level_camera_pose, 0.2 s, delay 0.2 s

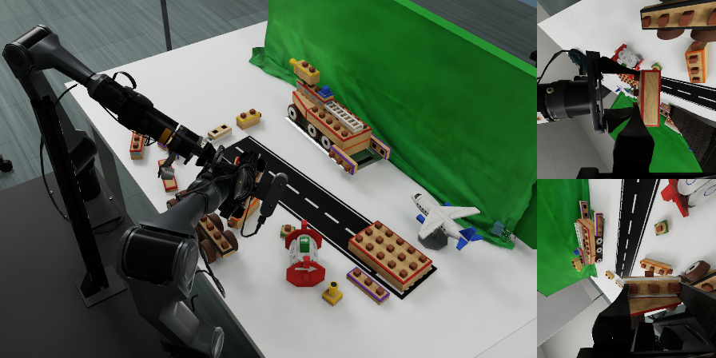R -43 820 882, 17 71 69, -43 68 -60, 77. L -94 804 925, 84 50 -22, -15 60 78, 52. Camera 994, 0 67 74, 100 0 0
R489705471517571569457568440077 L477701481584550478485560578052

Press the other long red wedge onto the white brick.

R489705471516571569457568440035 L472692492576565492457559568053
